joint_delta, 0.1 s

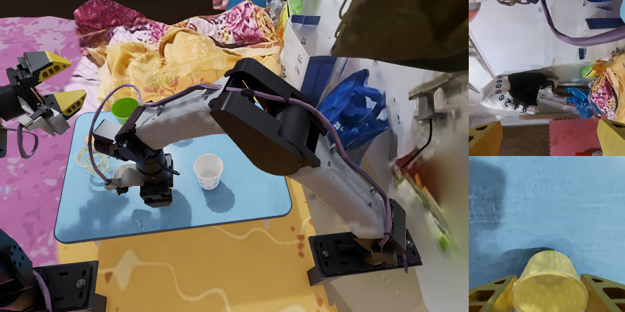R joints 63 142 103 -50 0 -27, 206 100 33, 1 1 -100, 100 0 1, 45. L joints 15 103 31 72 77 90, 352 239 259, 46 -89 0, -1 -1 -100, 70. Camera -101 -4 662, 52 -11 -84, -12 -99 6

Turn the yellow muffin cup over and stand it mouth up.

R503504498487507502498 L500500500499500500501
